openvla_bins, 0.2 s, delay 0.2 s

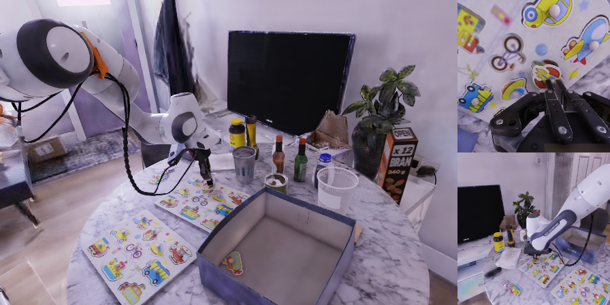R -72 108 980, 22 85 48, -7 -48 88, 11. Camera 599, -6 -88 -48

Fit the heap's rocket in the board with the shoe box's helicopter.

128 131 129 128 128 128 0
